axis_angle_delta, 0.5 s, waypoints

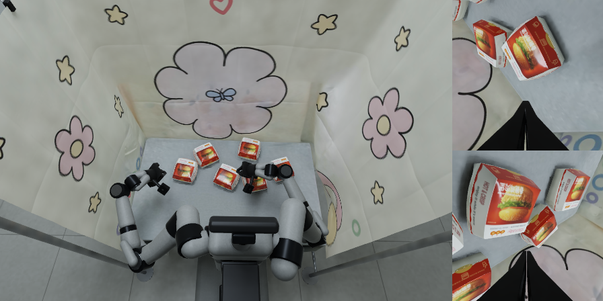R 392 -10 168, 29 64 -71, -7 76 65, 1. L 364 353 188, 50 -40 -77, -48 61 -63, 0. Camera -169 44 1326, 51 1 -86, 2 -100 0

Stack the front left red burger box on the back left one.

right position: 3.4 16.8 -4.1; rotation: -0.89 -0.13 -0.43 12.9; gripper: 0.1
left position: 8.3 0.7 -6.2; rotation: -0.56 0.49 0.67 14.9; gripper: 0.1
